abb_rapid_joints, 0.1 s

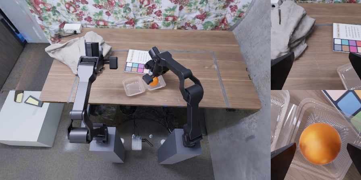R joints 25 119 96 -58 -3 -15, 386 -57 73, 12 12 -99, 65 -76 -1, 80. L joints -1 71 75 -45 0 0, 356 244 282, 75 -1 -66, -1 -100 0, 86. Camera -190 46 939, 49 2 -87, 3 -100 -1
T_ROB_R: MoveAbsJ [25.3,118.8,95.8,-58.1,-3.1,-14.9], vmax, fine, tool0;
T_ROB_R: g_MoveTo 80.3;
T_ROB_L: MoveAbsJ [-1.2,71.3,74.7,-44.9,-0.2,-0.4], vmax, fine, tool0;
T_ROB_L: g_MoveTo 85.9;

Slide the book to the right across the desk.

T_ROB_R: MoveAbsJ [27.0,119.1,103.9,-61.5,-3.6,-12.7], vmax, fine, tool0;
T_ROB_R: g_MoveTo 77.2;
T_ROB_L: g_MoveTo 86.0;
